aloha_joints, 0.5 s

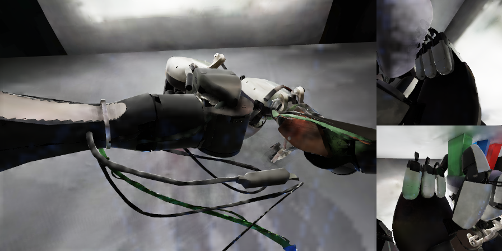R joints -43 -80 71 51 44 -74, 480 -34 30, 4 70 -71, -100 4 -2, 28, tips 18 95 81, 18 41 86, 22 76 16, 40 75 8, 57 72 -1. L joints 20 -96 68 -99 -78 154, 467 38 73, 8 -36 -93, 99 16 2, 84, tips 29 -123 77, 31 -11 80, 18 -74 12, 32 -73 -2, 46 -74 -15. Camera 162 31 483, 57 4 -82, -1 -100 -5
[0.353, -1.683, 1.180, -1.730, -1.358, 2.687, 0.89, 0.029, -0.123, 0.077, 0.031, -0.011, 0.080, 0.018, -0.074, 0.012, 0.032, -0.073, -0.002, 0.046, -0.074, -0.015, -0.746, -1.404, 1.239, 0.896, 0.767, -1.294, 0.30, 0.018, 0.095, 0.081, 0.018, 0.041, 0.086, 0.022, 0.076, 0.016, 0.040, 0.075, 0.008, 0.057, 0.072, -0.001]

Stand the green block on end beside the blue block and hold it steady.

[0.244, -1.544, 1.051, -1.810, -1.369, 2.789, 0.96, 0.029, -0.123, 0.077, 0.031, -0.012, 0.080, 0.018, -0.074, 0.012, 0.032, -0.073, -0.002, 0.046, -0.074, -0.015, -0.770, -1.341, 1.210, 0.848, 0.757, -1.235, 0.50, 0.017, 0.100, 0.082, 0.018, 0.035, 0.088, 0.022, 0.076, 0.016, 0.040, 0.075, 0.008, 0.057, 0.072, -0.001]
